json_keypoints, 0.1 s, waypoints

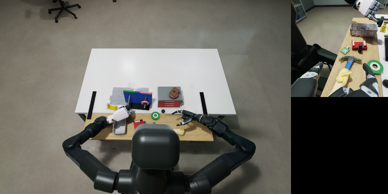R 409 -156 188, -33 83 -44, 94 33 -9, 80, tips 8 75 177, 7 171 186, -5 90 119, -23 94 124, -42 95 121. L 506 189 127, 87 -19 -46, -4 -95 30, 29, tips -14 109 165, -14 164 173, 1 110 113, 22 112 112, 38 116 113. Camera -89 12 1257, 53 4 -85, 4 -100 -1
{"right": {"points": [448.9, -255.7, 241.7, 362.3, -172.1, 192.9, 456.0, -139.7, 183.8], "thumb": [8.3, 75.2, 176.9], "index": [7.3, 170.8, 186.4], "middle": [-4.5, 90.0, 119.5], "ring": [-23.4, 94.1, 124.4], "little": [-42.0, 95.4, 121.1]}, "left": {"points": [402.1, 211.6, 182.1, 505.2, 165.8, 134.5, 507.4, 212.7, 119.5], "thumb": [-13.9, 109.1, 164.6], "index": [-13.7, 163.6, 172.9], "middle": [1.0, 109.8, 112.6], "ring": [21.6, 111.8, 112.3], "little": [37.8, 115.5, 112.8]}}

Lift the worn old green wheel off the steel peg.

{"right": {"points": [455.7, -218.8, 221.1, 366.4, -129.4, 191.7, 458.4, -95.7, 180.1], "thumb": [8.3, 75.3, 176.9], "index": [7.3, 169.3, 186.9], "little": [-41.9, 95.4, 121.0]}, "left": {"points": [400.1, 216.0, 196.3, 498.4, 176.1, 139.3, 498.9, 194.3, 131.0], "thumb": [-13.9, 108.9, 164.6], "index": [-13.8, 164.3, 172.9], "little": [37.8, 115.5, 112.7]}}
